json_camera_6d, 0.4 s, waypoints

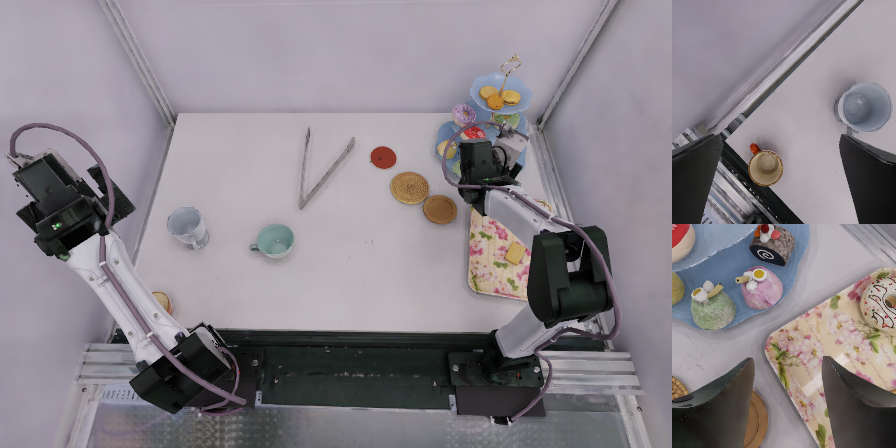R 375 -106 984, 58 -31 75, 75 55 -35, 47. L -457 -8 758, -54 -15 83, 70 -62 35, 86. Camera 941, -2 -50 -86
{"right": {"position": [0.375, -0.106, 0.984], "rotation": [0.306, -0.772, -0.558, 0.753, 0.554, -0.354], "gripper": 0.047}, "left": {"position": [-0.457, -0.008, 0.758], "rotation": [-0.461, -0.772, -0.438, 0.705, -0.618, 0.348], "gripper": 0.086}}

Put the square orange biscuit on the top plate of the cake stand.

{"right": {"position": [0.456, 0.033, 0.956], "rotation": [0.374, -0.873, -0.313, 0.834, 0.464, -0.299], "gripper": 0.047}, "left": {"position": [-0.458, -0.008, 0.758], "rotation": [-0.462, -0.772, -0.436, 0.704, -0.618, 0.349], "gripper": 0.086}}
